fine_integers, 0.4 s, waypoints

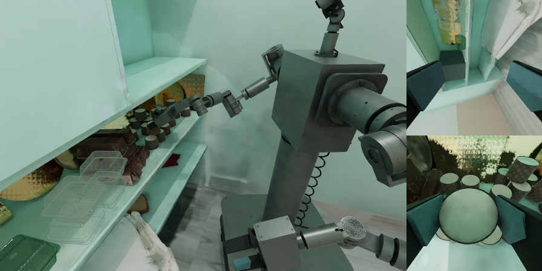R 673 -266 121, 79 -21 -57, -25 -97 0, 60. L 348 417 95, 94 2 -33, -33 -1 -95, 82. Base. Head -33 40. Camera 436 694 609, -2 -86 -51, -100 3 0
67304,-26599,12050,26637,-3377,13916,6009,34846,41695,9474,-14674,14296,-10269,8200,0,0,0,-5813,7027

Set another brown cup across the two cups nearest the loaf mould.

67282,-26694,11098,26657,-3420,13849,5412,34846,41704,9473,-14684,14290,-10262,8200,0,0,-1,-5810,7028
